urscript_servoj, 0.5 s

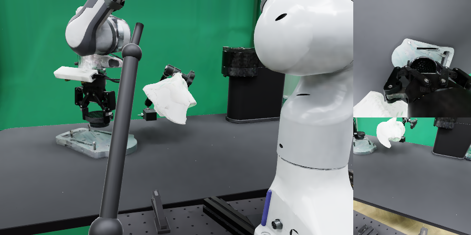R joints 21 38 12 -98 -10 136 79, 574 355 92, 1 -1 -100, 66 75 0, 78. Camera -428 332 380, 94 -22 -27, -23 -97 2
servoj([0.3720, 0.6568, 0.2072, -1.7139, -0.1815, 2.3738, 1.3772])
rq_move(16)

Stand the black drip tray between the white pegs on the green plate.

servoj([0.3746, 0.6993, 0.2078, -1.6691, -0.1785, 2.3670, 1.3778])
rq_move(138)
